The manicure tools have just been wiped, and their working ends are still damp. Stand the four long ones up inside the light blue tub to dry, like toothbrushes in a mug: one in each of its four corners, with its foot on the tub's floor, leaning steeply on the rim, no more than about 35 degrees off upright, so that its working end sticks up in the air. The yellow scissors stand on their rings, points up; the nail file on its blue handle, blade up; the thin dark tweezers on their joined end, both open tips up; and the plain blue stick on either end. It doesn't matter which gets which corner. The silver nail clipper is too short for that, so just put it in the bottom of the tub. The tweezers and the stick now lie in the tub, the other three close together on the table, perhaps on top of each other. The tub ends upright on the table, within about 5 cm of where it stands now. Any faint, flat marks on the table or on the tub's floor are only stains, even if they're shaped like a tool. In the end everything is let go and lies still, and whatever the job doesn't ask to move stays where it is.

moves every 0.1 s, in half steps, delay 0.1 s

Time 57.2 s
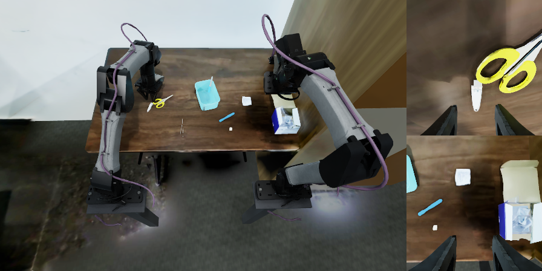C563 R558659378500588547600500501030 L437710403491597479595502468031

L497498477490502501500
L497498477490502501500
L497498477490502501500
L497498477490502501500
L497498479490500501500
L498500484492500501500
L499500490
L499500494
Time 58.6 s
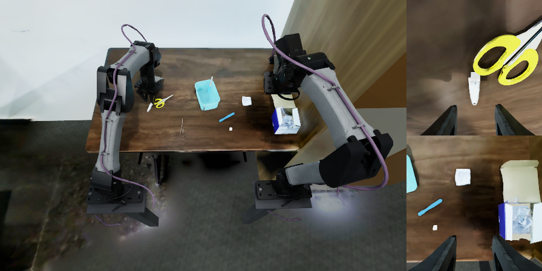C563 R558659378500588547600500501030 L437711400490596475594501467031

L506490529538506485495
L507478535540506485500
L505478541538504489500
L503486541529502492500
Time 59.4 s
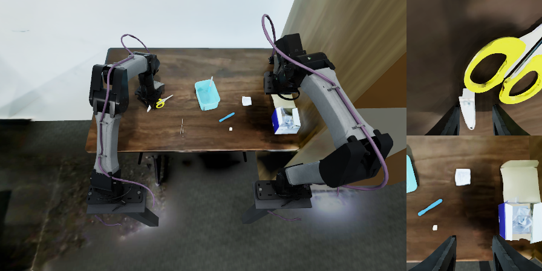C563 R558659378500588547600500501030 L437717398495599485593499463027

L498502512
L498502512
L498502512
L496500512
L498498512
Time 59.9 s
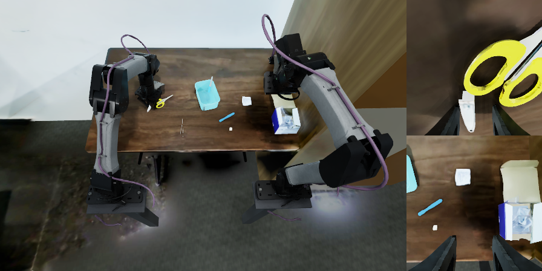C563 R558659378500588547600500501030 L437718398495599485593499463027

L497498510
L499498510
L497498510
L499498510
L499498510
L499498510
L499498510
L499498510
L499498510
L496498514
L493498519
L494498517504500501495
L494498517504500503495
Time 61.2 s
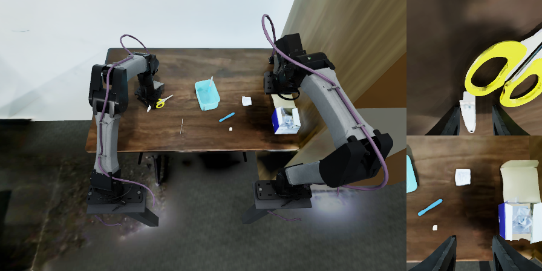C563 R558659378500588547600500501030 L437718399496599485593498464026

L496498516504500503492
L498498512502502502492
L499500508502502502492
L499500508500502502493
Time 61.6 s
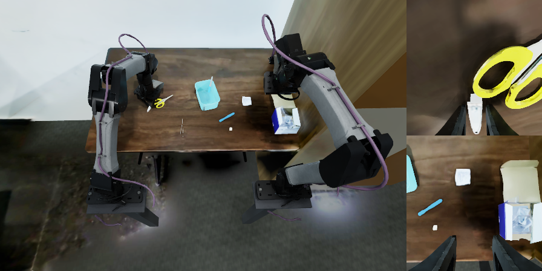C563 R558659378500588547600500501030 L436717400497599487593498464015

L499500508500500502494
L499500506499500504495
L497502504499500504495
L497502504499500504495
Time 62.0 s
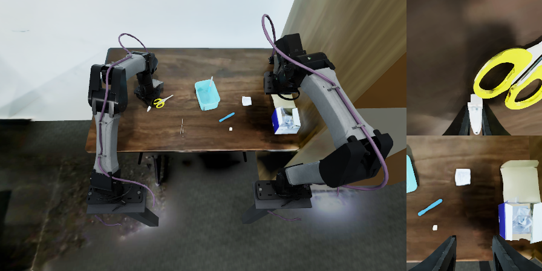C563 R558659378500588547600500501030 L436717400497599487593498464009

L497502504499500504495
L498490500497502504506
L498480498
L501450496
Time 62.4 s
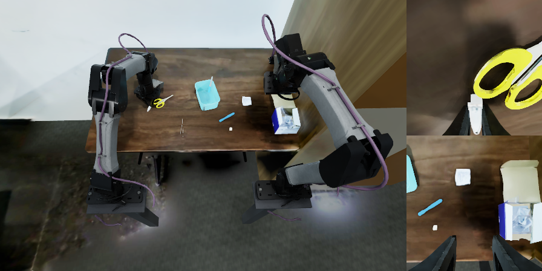C563 R558659378500588547600500501030 L436717400497599487593498464009

L503422494499502504500
L528398502510508503500
L554378505520514505500
L601372514536524505500
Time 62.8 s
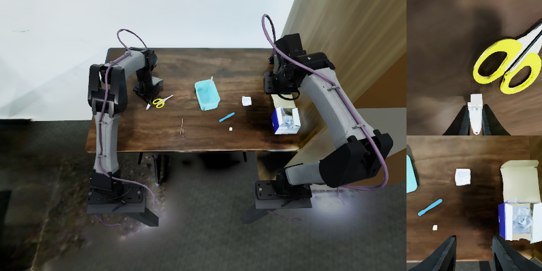C563 R558659378500588547600500501030 L437712400497599487593498463009

L644372523548534502500
L670384525554536501500
L677396532557536498500
L675408536557534494500
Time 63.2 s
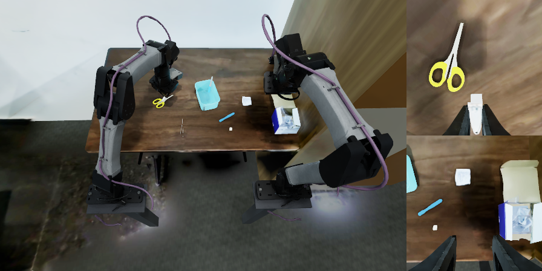C563 R558659378500588547600500501030 L461698401496600505583506445009

L672414539558532492500
L664426540554528489500
L660444542550526489500
L624486539535518493500
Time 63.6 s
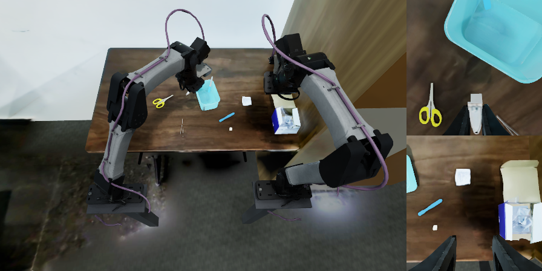C563 R558659378500588547600500501030 L489687403505596529571517432009

L588524536523512497500
L546554532512506504500
L520558533507502505500
L512540532507500505500
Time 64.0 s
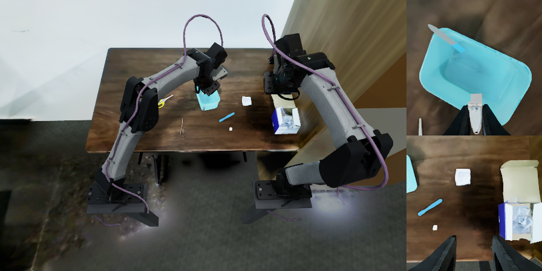C563 R558659378500588547600500501030 L502692404510593535565520427009

L508526527508498503500
L505510523508498503500
L504498519508498501500
L504492517508498501500
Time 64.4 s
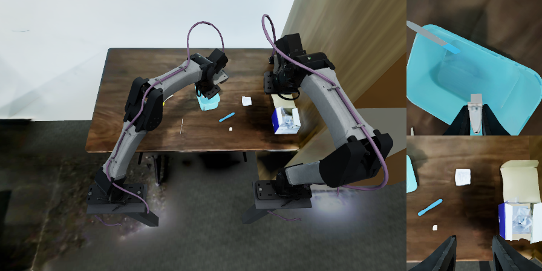C563 R558659378500588547600500501030 L502698405508594533565521427009

L504490517508498501500
L504490517508498501500
L504490517508498501500
L504492517508498501500
L504492517508498501500
L502494514506498501500
L503498510
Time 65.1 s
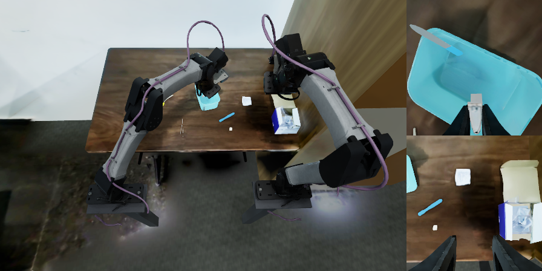C563 R558659378500588547600500501030 L503698406508594534565521427009

L503498510
L501500510
L501498510
L501500510
L503500510
L503498508
L503498508
L501498508
L503498508
L501498508
L503498508
L502506512
L504514517
L505534523502498498500
L506550527
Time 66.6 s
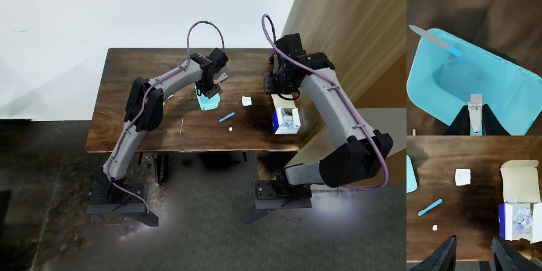C563 R558659378500588547600500501030 L503699407507594534565521427009

L506554529502498498500
L507556525500498498500
L508546519
L510534515
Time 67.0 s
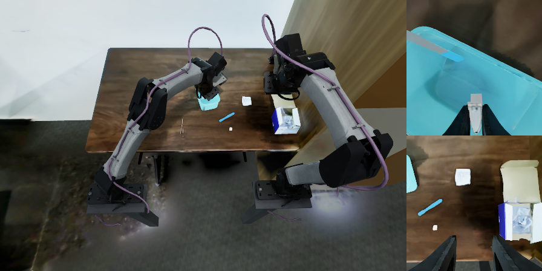C563 R558659378500588547600500501030 L502708409506594533566521428009

L512516516504500497500
L512508514505500495500
L511506510
L509508507
